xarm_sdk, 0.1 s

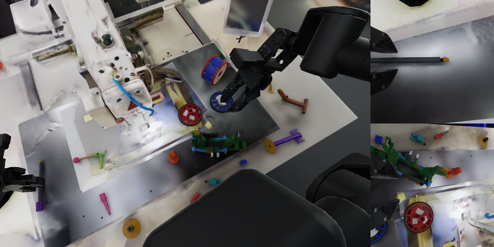R 355 -256 177, 1 50 -87, 99 -13 -7, 35. L 450 430 20, -3 0 -100, -21 -98 0, 29. Camera 137 14 757, 35 -19 -92, -47 -88 0
right.set_servo_cartesian([354.6, -256.0, 177.2, -175.5, -29.4, 80.4])
right.set_gripper_position(279)
left.set_servo_cartesian([449.5, 430.1, 20.3, 179.8, 1.8, -12.4])
left.set_gripper_position(227)

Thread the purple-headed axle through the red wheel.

right.set_gripper_position(285)
left.set_servo_cartesian([449.6, 430.8, 13.5, 179.8, 1.9, -12.4])
left.set_gripper_position(217)
